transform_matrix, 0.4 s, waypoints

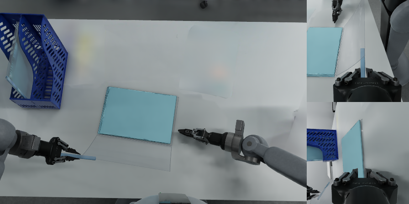R 349 -59 29, 26 88 -39, -11 -37 -92, 19. L 222 322 154, -6 -62 -78, -99 10 0, 15. Camera 94 48 1249, 30 1 -96, 3 -100 0
right matrix: 0.958 -0.115 0.262 0.349 -0.286 -0.371 0.884 -0.059 -0.004 -0.922 -0.388 0.029; gripper: 0.019
left matrix: -0.080 -0.995 -0.061 0.222 -0.780 0.100 -0.617 0.322 0.620 -0.001 -0.784 0.154; gripper: 0.015

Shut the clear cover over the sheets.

right matrix: 0.958 -0.114 0.262 0.349 -0.285 -0.372 0.883 -0.059 -0.004 -0.921 -0.389 0.029; gripper: 0.020
left matrix: -0.046 -0.998 -0.031 0.296 -0.784 0.055 -0.619 0.312 0.619 -0.004 -0.785 0.186; gripper: 0.000
